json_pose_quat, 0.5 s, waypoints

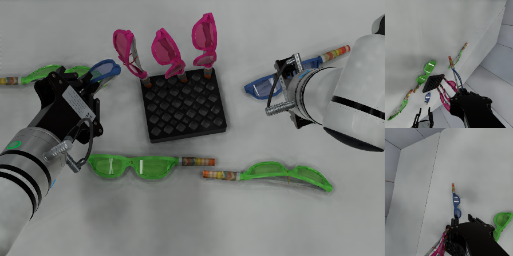R 475 -115 70, 51 -2 -86, -85 -21 -49, 38. L 474 138 149, 79 -31 -52, 60 50 62, 6. Camera 105 61 788, 42 -6 -91, -13 -99 0
{"right": {"position": [0.475, -0.115, 0.070], "rotation": [0.160, -0.748, 0.610, -0.209], "gripper": 0.038}, "left": {"position": [0.474, 0.138, 0.149], "rotation": [0.476, 0.488, 0.724, 0.108], "gripper": 0.006}}

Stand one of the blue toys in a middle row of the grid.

{"right": {"position": [0.487, -0.109, 0.065], "rotation": [0.135, -0.766, 0.587, -0.225]}, "left": {"position": [0.471, 0.107, 0.162], "rotation": [0.616, 0.264, 0.741, -0.039], "gripper": 0.004}}
